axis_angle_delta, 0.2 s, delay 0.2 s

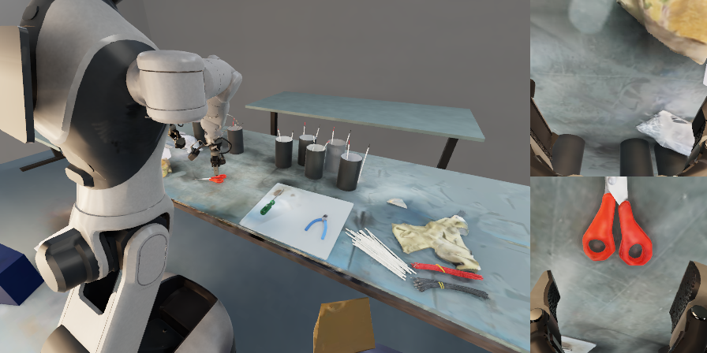R 408 77 54, 0 1 -100, 84 55 0, 100. L 370 340 136, 0 0 -100, -8 100 0, 120. Camera -315 -642 592, 73 46 -50, 52 -85 -1

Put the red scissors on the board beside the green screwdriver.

right position: -1.2 -1.3 -2.5; rotation: 0.97 0.19 0.17 5.1; gripper: 12.1
left position: 0.0 0.0 0.0; gripper: 12.1
